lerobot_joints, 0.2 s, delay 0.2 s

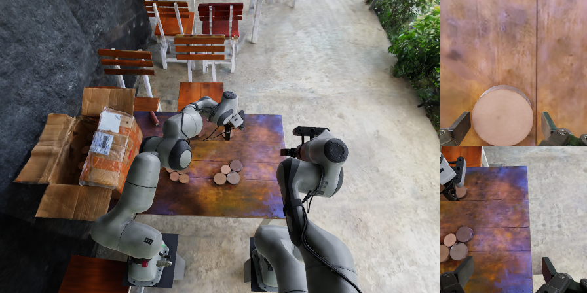R joints -6 -63 -6 -163 -1 126 -9, 350 -345 385, 46 -1 -89, 0 -100 1, 88. L joints -14 62 -21 -65 22 123 52, 677 -65 15, -2 -1 -100, -100 -1 2, 88. Camera -149 -35 1277, 50 1 -86, 4 -100 1
{"right_j1.pos": -5.8, "right_j2.pos": -62.9, "right_j3.pos": -5.9, "right_j4.pos": -162.6, "right_j5.pos": -1.4, "right_j6.pos": 126.0, "right_j7.pos": -9.2, "right_grip.pos": 100, "left_j1.pos": -14.1, "left_j2.pos": 61.9, "left_j3.pos": -21.2, "left_j4.pos": -65.2, "left_j5.pos": 22.3, "left_j6.pos": 122.6, "left_j7.pos": 52.4, "left_grip.pos": 100}

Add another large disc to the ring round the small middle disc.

{"right_j1.pos": -5.8, "right_j2.pos": -62.9, "right_j3.pos": -5.9, "right_j4.pos": -162.6, "right_j5.pos": -1.4, "right_j6.pos": 126.0, "right_j7.pos": -9.2, "right_grip.pos": 100, "left_j1.pos": -15.2, "left_j2.pos": 62.6, "left_j3.pos": -20.2, "left_j4.pos": -63.7, "left_j5.pos": 22.2, "left_j6.pos": 122.4, "left_j7.pos": 52.3, "left_grip.pos": 100}
